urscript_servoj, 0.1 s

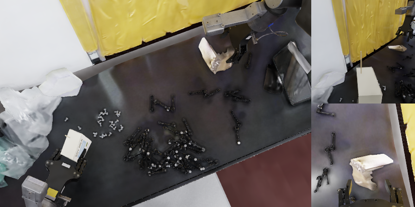R joints 64 58 -75 -75 13 22 71, 471 -302 75, 6 29 -96, 98 -19 0, 70. L joints 41 42 -6 -117 -25 0 -29, 346 186 99, 69 -64 -34, -69 -72 -4, 39. Camera 170 34 965, 24 -10 -97, -37 -93 0
servoj([1.1203, 1.0141, -1.3069, -1.3010, 0.2266, 0.3753, 1.2353]) # right
rq_move(3) # right
servoj([0.7100, 0.7244, -0.1044, -2.0397, -0.4330, -0.0020, -0.5022]) # left
rq_move(114) # left

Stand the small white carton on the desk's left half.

servoj([1.1238, 1.0087, -1.3075, -1.2916, 0.2250, 0.3719, 1.2393]) # right
rq_move(1) # right
servoj([0.7184, 0.6763, -0.1173, -1.9851, -0.4128, -0.0392, -0.4931]) # left
rq_move(133) # left
